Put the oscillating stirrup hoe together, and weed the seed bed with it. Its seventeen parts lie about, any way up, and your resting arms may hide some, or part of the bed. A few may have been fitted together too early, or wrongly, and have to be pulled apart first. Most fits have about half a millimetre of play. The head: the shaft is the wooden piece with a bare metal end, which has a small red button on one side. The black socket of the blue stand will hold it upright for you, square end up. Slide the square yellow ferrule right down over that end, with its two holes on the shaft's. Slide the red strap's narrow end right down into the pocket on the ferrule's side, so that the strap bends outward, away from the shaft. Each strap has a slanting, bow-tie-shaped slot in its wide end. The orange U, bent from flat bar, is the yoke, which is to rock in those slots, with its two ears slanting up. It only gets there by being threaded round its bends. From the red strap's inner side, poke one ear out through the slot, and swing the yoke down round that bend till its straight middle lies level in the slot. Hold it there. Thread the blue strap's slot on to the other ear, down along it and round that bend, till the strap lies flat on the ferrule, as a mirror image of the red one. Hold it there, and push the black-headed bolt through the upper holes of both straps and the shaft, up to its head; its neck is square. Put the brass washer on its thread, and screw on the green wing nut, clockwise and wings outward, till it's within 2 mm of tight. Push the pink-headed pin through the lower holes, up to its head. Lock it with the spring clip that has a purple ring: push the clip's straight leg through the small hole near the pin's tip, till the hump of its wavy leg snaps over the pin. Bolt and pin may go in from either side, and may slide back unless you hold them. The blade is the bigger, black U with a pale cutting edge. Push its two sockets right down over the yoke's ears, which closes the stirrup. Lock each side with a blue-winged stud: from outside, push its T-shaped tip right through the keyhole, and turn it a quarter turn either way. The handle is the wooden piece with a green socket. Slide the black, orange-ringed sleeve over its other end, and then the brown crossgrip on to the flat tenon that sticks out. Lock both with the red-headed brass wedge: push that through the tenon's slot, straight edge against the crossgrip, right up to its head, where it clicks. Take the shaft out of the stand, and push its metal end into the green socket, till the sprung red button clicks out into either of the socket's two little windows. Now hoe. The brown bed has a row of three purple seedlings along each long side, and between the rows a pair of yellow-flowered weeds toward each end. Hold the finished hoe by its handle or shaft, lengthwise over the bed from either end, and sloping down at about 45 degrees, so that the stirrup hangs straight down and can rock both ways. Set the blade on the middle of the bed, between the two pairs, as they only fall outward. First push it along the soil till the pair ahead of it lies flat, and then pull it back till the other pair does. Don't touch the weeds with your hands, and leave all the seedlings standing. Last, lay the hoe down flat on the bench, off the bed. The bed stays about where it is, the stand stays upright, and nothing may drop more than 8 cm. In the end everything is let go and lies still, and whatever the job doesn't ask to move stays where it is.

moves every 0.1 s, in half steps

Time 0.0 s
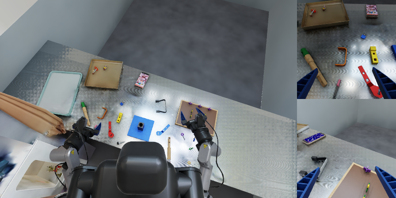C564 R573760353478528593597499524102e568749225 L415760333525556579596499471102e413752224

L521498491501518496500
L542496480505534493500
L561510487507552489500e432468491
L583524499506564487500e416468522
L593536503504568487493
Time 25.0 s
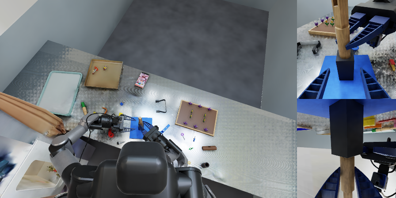C564 R491769334435524572426500433024e573748225 L483779333597526495495500400057e392726285

R500508500
hold
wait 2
R500510500502500500490
R500514500
R502518500500500500490
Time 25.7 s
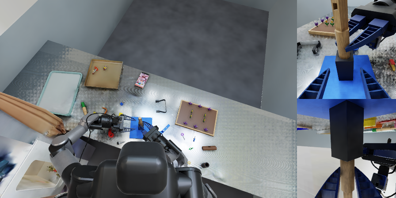C564 R491770335435522573426501433024e574747227 L483779333597526495495500400057e392726285

R502522498500500500490
R502524498
R502524498500500500490
R502522498
R502516498
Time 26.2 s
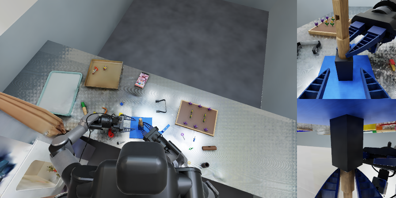C564 R491773334435521573425501433024e577746229 L483779333597526495495500400057e392726285

R500504498
hold
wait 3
R500500500500500500516
R500500502500500500516
R500500500500500500513
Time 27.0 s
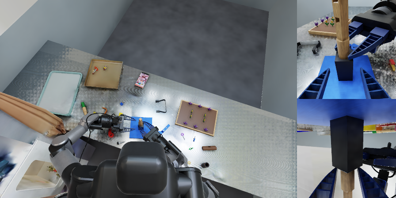C564 R491774334435521573425501433037e577746229 L483779333597526495495500400057e392726285

R500498500
hold
hold
R503498495
R507496493
R516494484
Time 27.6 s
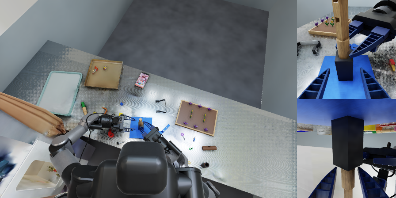C564 R492773334435521573425501433038e578745228 L483779333597526495495500400057e392726285

R523492475
R524494470
R522494471
R512496482
R503500494
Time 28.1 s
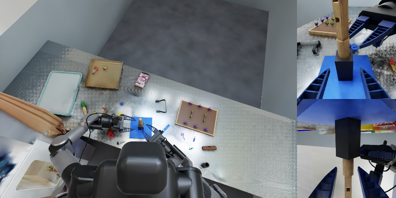C564 R497772328435521573425502433038e584741225 L483779333597526495495500400057e392725285

hold
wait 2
L474496504498494502500
L448492507497488505500
L437498513492466513500
L443504514486448518500
